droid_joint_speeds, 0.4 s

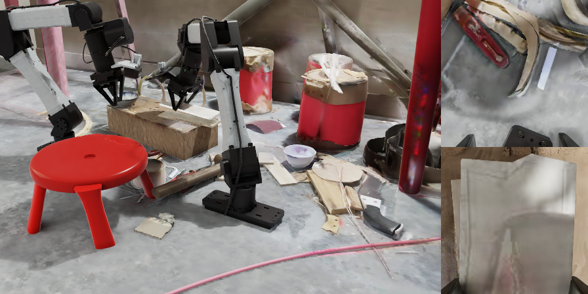R joints 50 122 113 -66 -12 -39, 278 73 138, 0 33 -94, 100 0 1, 56. L joints -69 58 64 -82 0 -4, 65 144 199, 9 -23 -97, -91 -42 1, 44. Camera -866 -771 603, 78 48 -40, 52 -85 0

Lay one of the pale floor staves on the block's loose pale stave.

[0.00, -0.01, -0.14, 0.13, 0.00, 0.00, 0.84, 0.02, 0.00, 0.00, 0.00, 0.01, 0.03, 0.55]
